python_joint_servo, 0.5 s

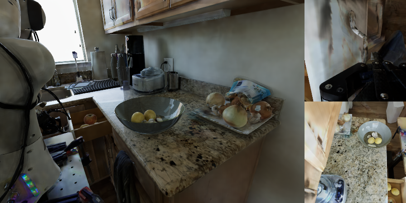R joints 80 46 10 -118 -76 134 70, 90 501 -138, 59 -2 -81, -81 6 -59, 0. Camera 112 -474 348, 52 77 -36, 82 -57 -3
arm.servo_j([1.399, 0.811, 0.175, -2.054, -1.332, 2.341, 1.224])
arm.gripper.move(0.000)

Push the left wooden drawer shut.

arm.servo_j([1.229, 0.773, 0.073, -2.074, -1.448, 2.491, 1.097])
